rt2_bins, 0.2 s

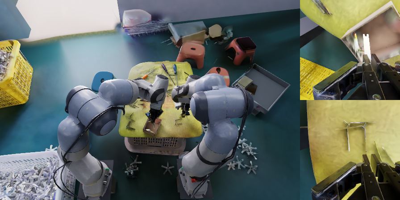R 375 -280 46, -27 8 -96, 96 5 -27, 11. L 305 -54 109, -37 16 -92, 43 -84 -32, 10. Camera -190 -26 1188, 52 -1 -85, -2 -100 0

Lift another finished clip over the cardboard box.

0 133 118 132 109 118 74 221 128 128 128 128 128 128 255
